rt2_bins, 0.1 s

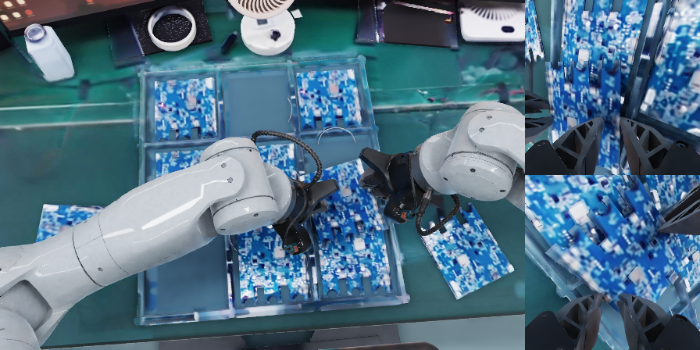R 337 -180 51, 15 32 -93, 50 79 36, 19. L 302 -76 49, 10 -46 -88, -19 86 -47, 17. Camera 88 24 805, 35 -2 -94, -7 -100 0

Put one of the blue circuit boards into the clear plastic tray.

0 121 147 128 128 127 124 194 122 147 128 127 127 124 208
